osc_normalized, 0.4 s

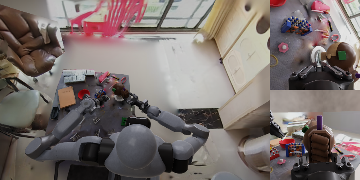R 521 122 122, 58 80 -17, 81 -59 0, 58. L 456 255 157, 61 -25 -76, 57 -52 63, 11. Camera -130 -1 1291, 52 3 -86, 8 -100 1

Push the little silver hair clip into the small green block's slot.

[0.000, 0.000, 0.000, 0.000, 0.000, 0.000, 0.03, 0.145, -0.411, 0.114, -0.279, -0.078, -0.017, 1.00]
